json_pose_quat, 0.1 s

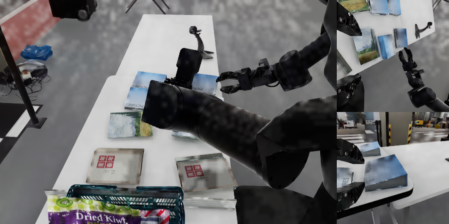R 230 -448 76, 73 -45 -52, -48 20 -85, 38. L 377 -11 280, -33 -73 -60, -91 41 1, 81. Camera 443 616 764, 2 -78 -63, -100 -3 0
{"right": {"position": [0.230, -0.448, 0.076], "rotation": [0.219, -0.455, 0.743, -0.440], "gripper": 0.038}, "left": {"position": [0.377, -0.011, 0.280], "rotation": [0.377, 0.486, -0.751, 0.240], "gripper": 0.081}}

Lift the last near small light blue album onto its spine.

{"right": {"position": [0.233, -0.450, 0.056], "rotation": [0.216, -0.470, 0.742, -0.428], "gripper": 0.024}, "left": {"position": [0.377, -0.012, 0.280]}}
